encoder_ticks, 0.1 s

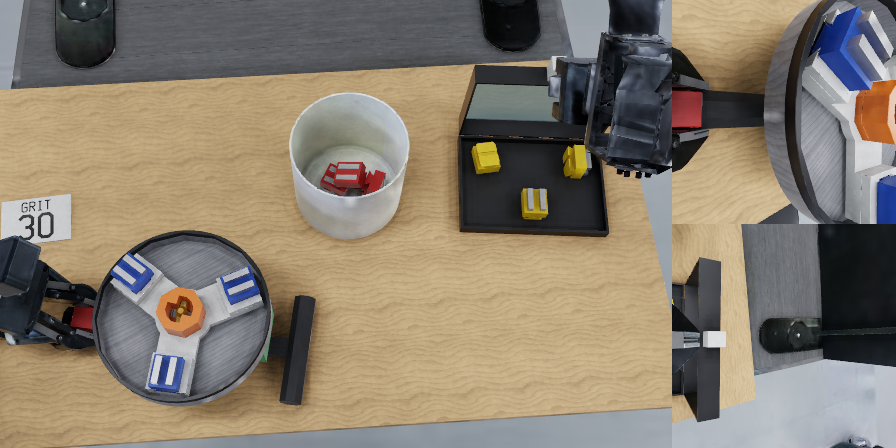R joints -23 -22 2 -101 -63 75 -45, 549 -286 214, 64 -7 -76, -10 -99 0, 0. L joints -55 41 -111 -42 41 -40 -52, 381 242 31, -14 -69 -71, -98 19 0, 30. Camera 121 -14 895, 39 -3 -92, -7 -100 0
1791,1792,2069,893,1335,2902,1531,0,1425,2512,785,1569,2512,1588,1454,30

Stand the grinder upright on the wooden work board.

1791,1792,2069,893,1335,2902,1531,0,1386,2561,767,1457,2486,1655,1496,0
